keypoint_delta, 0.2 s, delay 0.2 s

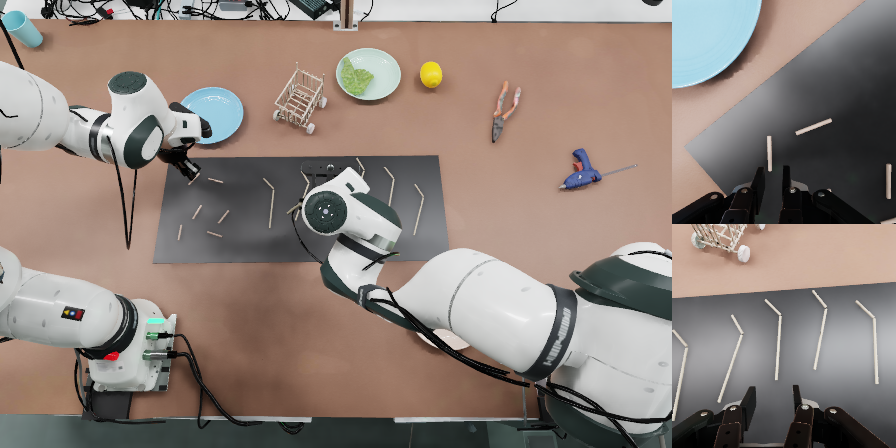R -14 909 402, 1 90 44, 100 1 -4, 40. L -398 961 513, -1 100 -1, 81 0 -59, 21. Camera 1017, 0 93 36, 100 0 0

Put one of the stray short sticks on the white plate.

R505500501506502499497501499 L494522508507499500500500507
